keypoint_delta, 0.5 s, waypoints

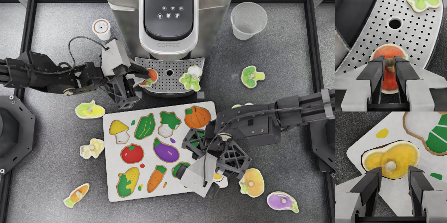R 95 762 56, -3 96 -28, -86 12 50, 28. L -66 736 290, 75 59 29, 37 -1 -93, 9. Camera 792, -1 97 25, 100 1 0

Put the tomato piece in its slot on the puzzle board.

R524462483521504518501499492 L485486496498499500506499484
